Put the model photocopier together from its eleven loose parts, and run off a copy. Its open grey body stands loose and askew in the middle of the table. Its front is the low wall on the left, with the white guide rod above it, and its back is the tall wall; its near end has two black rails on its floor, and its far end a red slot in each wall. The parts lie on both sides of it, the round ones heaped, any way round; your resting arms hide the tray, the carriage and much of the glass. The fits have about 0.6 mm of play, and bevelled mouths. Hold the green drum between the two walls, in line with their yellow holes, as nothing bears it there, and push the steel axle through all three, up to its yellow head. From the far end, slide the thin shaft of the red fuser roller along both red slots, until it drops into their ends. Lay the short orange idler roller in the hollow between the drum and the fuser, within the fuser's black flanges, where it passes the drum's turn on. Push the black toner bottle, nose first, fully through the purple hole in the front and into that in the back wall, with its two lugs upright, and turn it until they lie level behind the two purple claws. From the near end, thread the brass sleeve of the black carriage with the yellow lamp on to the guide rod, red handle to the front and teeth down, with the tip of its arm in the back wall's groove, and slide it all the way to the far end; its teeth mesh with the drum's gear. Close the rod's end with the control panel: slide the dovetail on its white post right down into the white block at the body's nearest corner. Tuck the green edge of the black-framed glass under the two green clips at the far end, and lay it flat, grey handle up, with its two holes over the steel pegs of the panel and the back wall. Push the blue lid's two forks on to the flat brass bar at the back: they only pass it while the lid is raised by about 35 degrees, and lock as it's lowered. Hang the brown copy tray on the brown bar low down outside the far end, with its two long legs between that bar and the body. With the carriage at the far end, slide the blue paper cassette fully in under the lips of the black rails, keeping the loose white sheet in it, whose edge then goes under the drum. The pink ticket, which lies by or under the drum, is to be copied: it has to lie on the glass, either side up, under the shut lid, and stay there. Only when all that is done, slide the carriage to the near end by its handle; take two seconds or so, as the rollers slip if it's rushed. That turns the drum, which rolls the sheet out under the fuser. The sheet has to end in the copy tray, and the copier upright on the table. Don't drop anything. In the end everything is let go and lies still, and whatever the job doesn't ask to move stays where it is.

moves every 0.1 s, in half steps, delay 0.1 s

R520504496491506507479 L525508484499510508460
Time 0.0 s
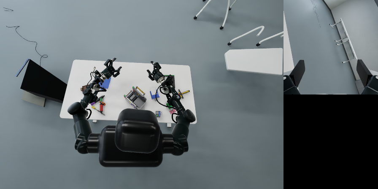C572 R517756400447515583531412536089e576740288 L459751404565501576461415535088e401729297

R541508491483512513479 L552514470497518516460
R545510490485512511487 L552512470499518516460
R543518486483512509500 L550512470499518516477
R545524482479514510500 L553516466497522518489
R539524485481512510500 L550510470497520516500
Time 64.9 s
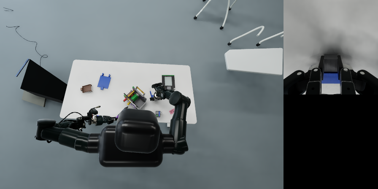C572 R537820344499600505403500474024e561706309 L453791296582554517556429456022e369704267

L518538495
L510534499
L514518505
L517508511
L517504513
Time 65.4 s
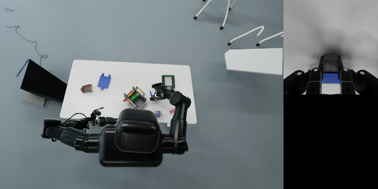C572 R537820344498600505403500475024e561706309 L457799294584552516553426459022e371713269

L513502513
L513502513
L513504513
L513504513
L509502509
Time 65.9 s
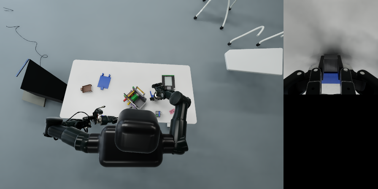C572 R537820344498600505403500475024e561707309 L460800297584552516553426459022e373715271

L506500505
Re508508497 L504500504
Re508508497
hold
hold
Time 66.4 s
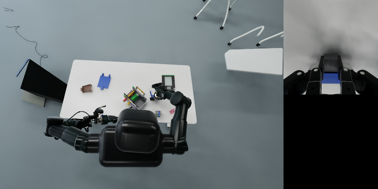C572 R537820344498600505403500475024e562707309 L461800298584552516553426458022e373716272

hold
hold
hold
L507500507502502500490
L513498513506504502490
L517498517
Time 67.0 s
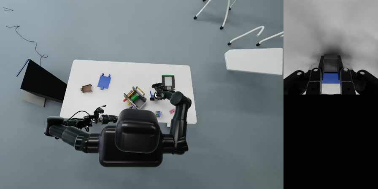C572 R537820344498600505403500475024e562707309 L462800299584552516553427457022e374716272

L519498516
L517498517
L518498519
L520498520
L520498520
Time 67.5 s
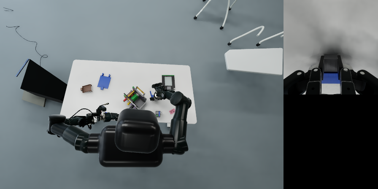C572 R537820344498600505403500475024e562707309 L466800303584552516553428456021e376718275

L524500524
L526500526
L526500528
L526500528
L526500528
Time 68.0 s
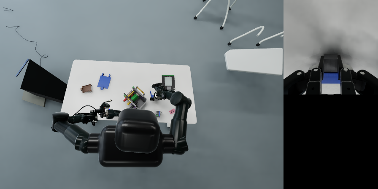C572 R537820344498600505403500475024e562707309 L472800310584552516553428456022e379721279

L526498528
L526498528
L526500526
L515500517
L511498511
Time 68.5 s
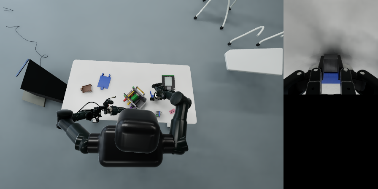C572 R537820344498600505403500475024e562707309 L479800316584552516553428456022e383723284

L511500511
L515498515
L513498513
L509498509
L506500505507500507508
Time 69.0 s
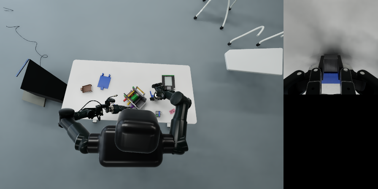C572 R537820344498600505403500475024e562707309 L481800319584552516553428456021e385724286

L504500506515500515500
L502500502522500522500
L500498498526500526500
L500498498526500526500
L500498498524500526500
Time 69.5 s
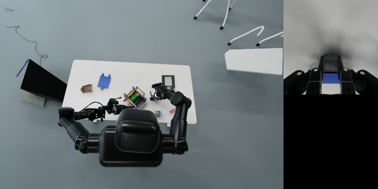C572 R537820344498600505403500475024e562707309 L482800320573563526565447445022e385723287

L500498498524500526500
L500500498526500526500
L502500498526500526500
L502500498524500526500
L502500498513502515514
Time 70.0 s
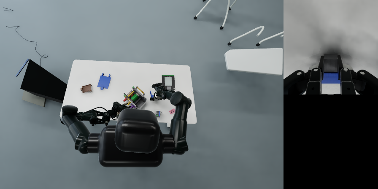C572 R537820344498600505403500475024e562707309 L482800320556571542574479436022e389724290

L502500498502502504507
hold
hold
hold
hold
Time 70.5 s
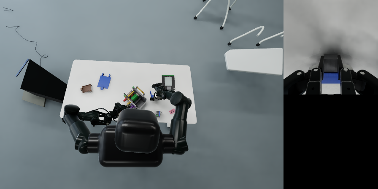C572 R537820344498600505403500475024e562707309 L482800320553572545574485435029e390725291

hold
L500500498489500489500
L502500498478500478500
L496498504476498474500e472490478
L496498504476498474500e476496478
L494500502476498474500
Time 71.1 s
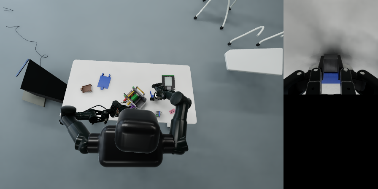C572 R537820344498600505403500475025e562707309 L483800319565568533570464438029e387723289

L494502502476498474500
L496502502474498474500
L496502502474500474500
L496502502476500474500
L498502502476498474500
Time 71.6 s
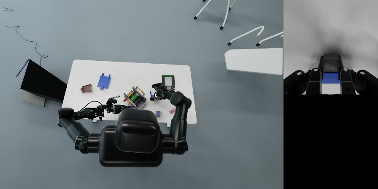C572 R537820344498600505403500475025e562707309 L482799319581556518557434451029e385723286

L498504502485498485489
L498504502496498496489
L500500502500500500493
hold
hold
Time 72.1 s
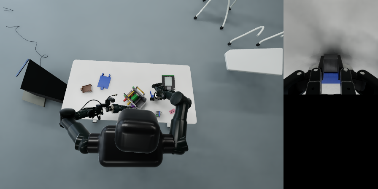C572 R537820344498600505403500475025e562707309 L482800320585550514551425458022e386725286

hold
L502500500511500511506
L502500500522500522500
L500500500526500526500
L500500500526500528500
L500500498524500528500
L500500498524500526500
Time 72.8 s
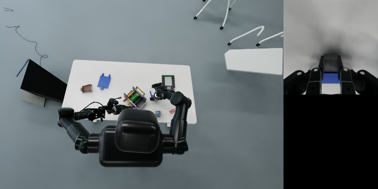C572 R537820344498600505403500475025e562707309 L482800320573563526565447445022e385723287

L500500498526500526500
L500500498526500528500
L500500498524500528500
L502500498524500526500
L502500498513500515500
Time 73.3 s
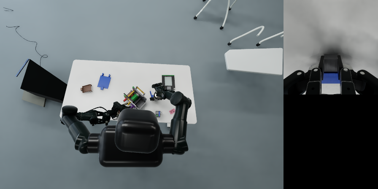C572 R537820344498600505403500475025e562707309 L482800320556571542574480436022e388724290

hold
hold
hold
L500502498489500489500
L500500498480500478500
L500500500476500474500
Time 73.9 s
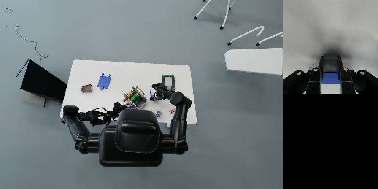C572 R537820344498600505403500475025e562707309 L482800320557571541574478436022e389724290

L498500500476500474500
L498500500487500485500
hold
hold
hold
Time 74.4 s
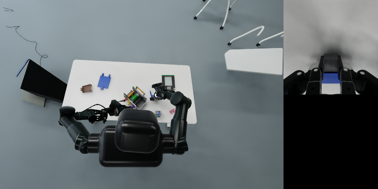C572 R537820344498600505403500475025e562707309 L482800320567567532569460440022e386722288

L498500500500500500514
L500500500500500500508
hold
hold
hold
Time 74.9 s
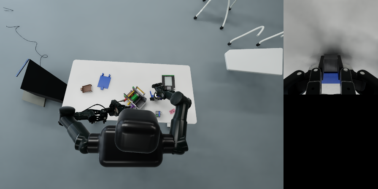C572 R537820344498600505403500475025e562707309 L482800320567567532569460440030e386722288

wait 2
L502500502497498488500
L502500502496496476500
L498504504494494472500
L498506504494496472500
L498504504490496475500
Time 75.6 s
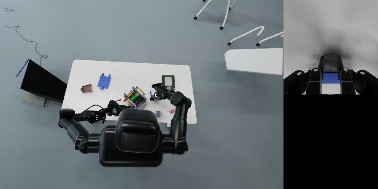C572 R537820344498600505403500475024e562707309 L483799320577556531562446443030e385725285

L500504502484498475500
L500502502482498477500
L500502502480498480500
L500502500489500487483
L500502502498500496483
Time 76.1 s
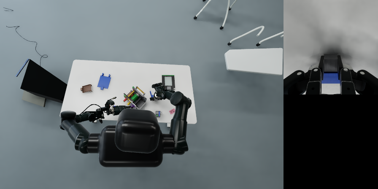C572 R537820344498600505403500475024e562707309 L483800321586543526550427453027e386729282

L502500500500500500489
L502500500500500500493
L502500500500500500493
L502500500500500500493
L502500502511500511490
L502500502522500522490
L502500502524500528490
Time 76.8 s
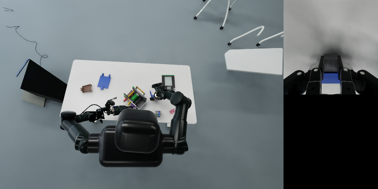C572 R537820344498600505403500475024e562707309 L483800321584546528553432450021e386729283

L500500502524500528490
L498500502524500526490
L498502502524500526490
L498502502524500528490
L498500502524500528490
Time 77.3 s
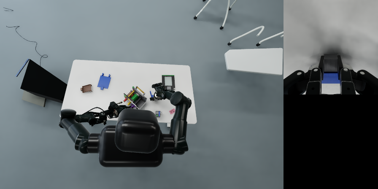C572 R537820344498600505403500475024e562707309 L483800321571558540567460437020e386727285

L498502502524500528490
L498502502524500526490
L498502502524500526490
L498502500526500528490
L498502500515500517490e506532475
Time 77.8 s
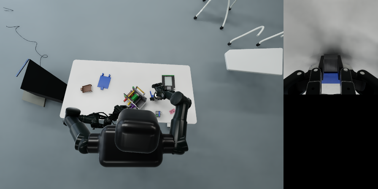C572 R537820344498600505403500475024e562707309 L483800321558562552573490432021e391729288

hold
hold
hold
hold
R500476500 L498502502500500500514
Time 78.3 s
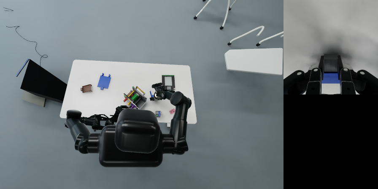C572 R537820344498600505403500475024e563706309 L483800321553563557573500432020e391733285

R500450498 L498502502500500500512
R498432502502496500490 L487488491489500489508
R496428498502492500490 L478476480480500478500e446474458
R494426495502490500490 L463464491482498477500e440464453
R493426493502490500490 L457462493484496479500
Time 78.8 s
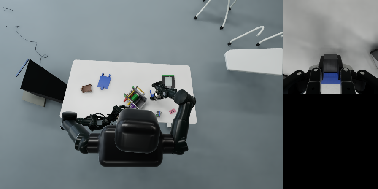C572 R537809342499600504404500472024e566698309 L482797319559562552572489431031e386730282

R493426493502488500490 L456438524507496489500
R493428493502488500490 L454424546524494500500
R491428491502488500490 L456440554532494501500
R491428489502486502490 L454464552536496501500
R489428485502484502490 L459510536528498502500
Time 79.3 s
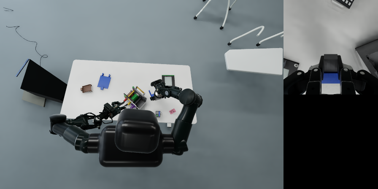C572 R535790338499600504408500461024e570683305 L470782327562550561573491433031e377720275

R488430481502484500490 L470544521520498502500
R484436473502480500490 L497548516508500501500
R483440469502476502490 L517536517
R478462456502472502490 L526518520
R473482446502472500490e493468485 L526510522
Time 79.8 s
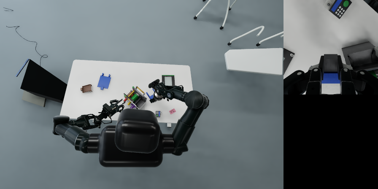C572 R532775330497600503417500444024e572672300 L466790333560543567574500433031e379725275

R471498438500474500490e483474491 L519504514502502498486
R473506440502474500490 L510498505502502498486e504510496
R475518442502480500490 L504496502500500498491
R477524444500484500490
R485538459498490500490
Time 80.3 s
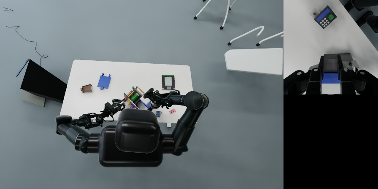C572 R525777315496600504430500429024e570669299 L469792336561543567574499433018e381728275

R490548477
R497552488
R500552494e476526520
R500550498e473526518
R500548498
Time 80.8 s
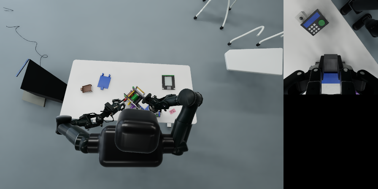C572 R523789310496600503432500426024e565675304 L469792335561543567574499433018e381728275

R500530498
R502526498
R500530502
R500532500
R500518500
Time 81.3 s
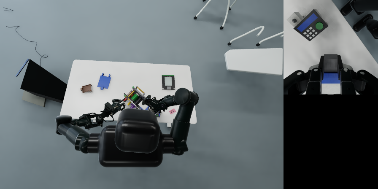C572 R523797310496600503432500426024e562681307 L469791336561543567574499433018e381728275

R500514500e486502503
R500514502e484502503
R500514504
R500514504
R500516500
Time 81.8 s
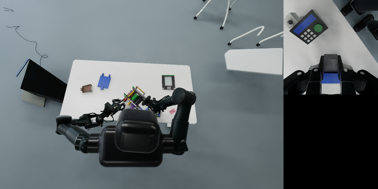C572 R523801310496600503432500426024e560683308 L469791336561543567574499433018e381728275

R498516500
R500510500
R500504502
hold
hold
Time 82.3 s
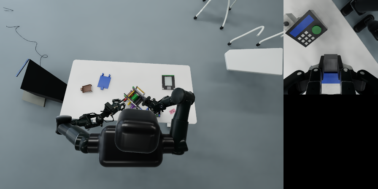C572 R523804310496600503432500426024e559686309 L469791336561543567574499433018e381728275

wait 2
R497504506502498500490
R491510513
R487508513
R485502511
R483500511
R483500513
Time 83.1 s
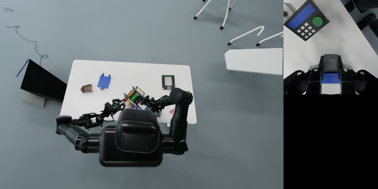C572 R521805313497600504433501426024e557687309 L469791336561543567574499433018e381728275

R481500516500500500508
R479500518
R476500522e498514502
R476500522e500518502
R477500518500500502514
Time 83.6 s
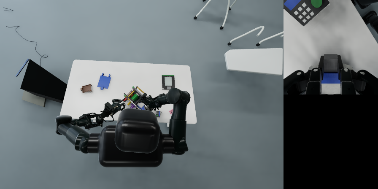C572 R516805317497600504433501426025e554689310 L469791336561543567574499433018e381728275

R479500518
R481500516500500500496
R481500514500500500489
R483500511500500500492e500516502
R483500511e504520502
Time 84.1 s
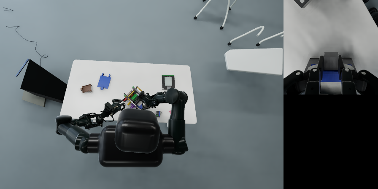C572 R511805322497600504433501426027e552692310 L469791336561543567574499433018e381728275

R491500507
R493500507
R489500509
R489500509
R487498509e504514500
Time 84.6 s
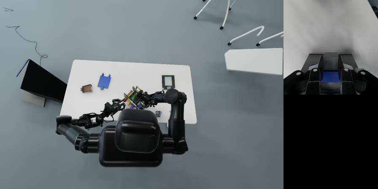C572 R509805324497600504433501426026e552694311 L469791336561543567574499433018e381728275

R487498509e504516502
R489500509
R493500507
R496500502
hold
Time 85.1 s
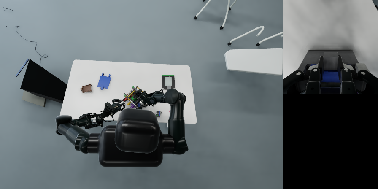C572 R507805325497600504433501426026e551696311 L469791336561543567574499433018e381728275

hold
R496498502
R496498502
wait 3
R498498500500500502510 L500500500500500500509
R498500500500500502510 L500500498500500500509
R500500502500500500506 L502500496500502500505
